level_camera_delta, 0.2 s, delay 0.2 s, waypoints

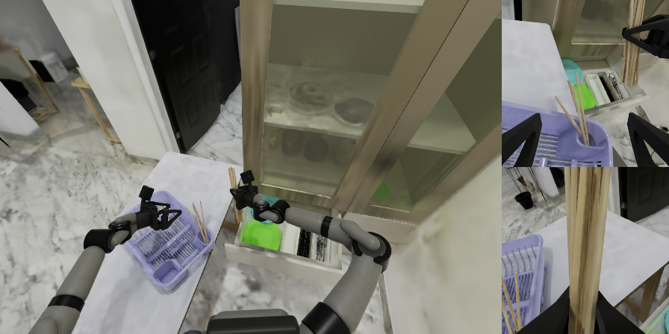R -68 750 545, -68 35 64, 73 27 62, 14. L -282 724 440, 66 44 61, 75 -36 -56, 75. Camera 986, 0 74 67, 100 0 0

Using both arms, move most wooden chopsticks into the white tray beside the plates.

R551543512493513493486 L501500500500500500501
